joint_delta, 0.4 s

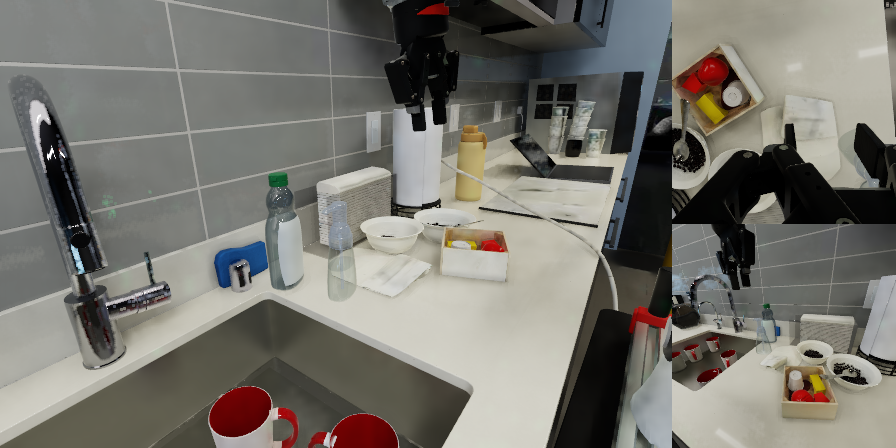R joints -6 -28 3 -138 -6 106 8, 374 -48 317, -10 -11 -99, 17 98 -13, 48. Camera 101 463 352, 65 -69 -33, -74 -67 -4

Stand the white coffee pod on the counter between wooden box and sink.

R461518443434484609464501
